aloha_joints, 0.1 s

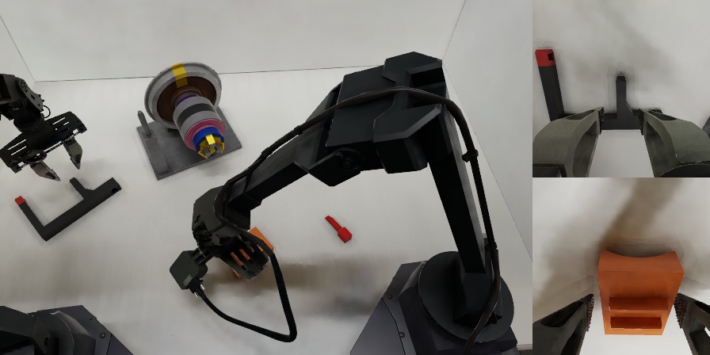R joints 65 31 26 -19 45 -40, 182 -1 27, 13 -23 -97, 86 50 0, 67. L joints 8 23 18 0 48 -29, 392 343 80, -1 0 -100, 58 -82 -1, 37. Camera -119 -3 715, 56 -8 -83, -15 -99 -1
[0.141, 0.400, 0.322, -0.004, 0.846, -0.498, 0.55, 1.133, 0.541, 0.445, -0.334, 0.789, -0.695, 0.99]

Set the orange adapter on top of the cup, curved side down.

[0.141, 0.400, 0.322, -0.004, 0.846, -0.498, 0.54, 1.128, 0.545, 0.447, -0.336, 0.785, -0.692, 1.00]
